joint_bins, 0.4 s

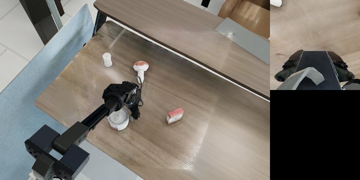R joints 3 21 13 0 57 21, 344 16 37, -1 1 -100, -32 -95 -1, 49. Camera 125 -160 765, 36 25 -90, 57 -82 0

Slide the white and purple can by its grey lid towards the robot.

128 128 128 128 128 128 254
